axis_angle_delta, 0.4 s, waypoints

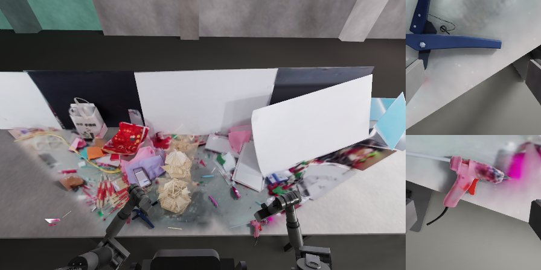R 379 -412 210, 16 -4 -99, 35 -93 10, 71. L 426 287 167, 1 -1 -100, -61 -79 0, 64. Camera -44 -30 1373, 67 -2 -74, -2 -100 2

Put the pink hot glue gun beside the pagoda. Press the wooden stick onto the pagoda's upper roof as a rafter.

right position: -0.4 0.5 -6.8; rotation: 0.11 0.24 -0.96 21.4; gripper: 6.2
left position: -3.4 -9.8 -4.5; rotation: 0.03 0.01 -1.00 30.6; gripper: 5.2
